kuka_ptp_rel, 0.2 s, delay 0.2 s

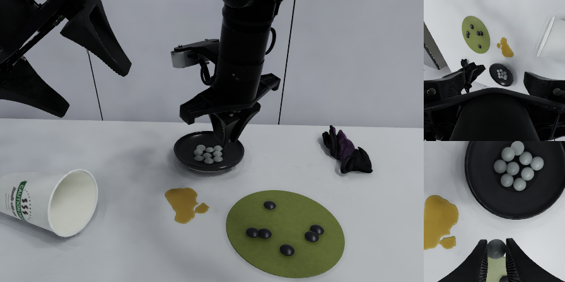R joints 32 130 -111 -4 62 -6, 433 -35 92, 18 11 -98, 63 -77 3, 15. L joints -11 96 -67 -43 53 22, 351 124 203, 20 -59 -78, 21 81 -55, 100. Camera 10 -10 337, 86 -1 -52, 0 -100 1

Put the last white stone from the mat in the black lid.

R: PTP_REL {A1 0.35, A2 2.01, A3 0.52, A4 -0.52, A5 -5.46, A6 0.95}
R: GRIP(0.0)
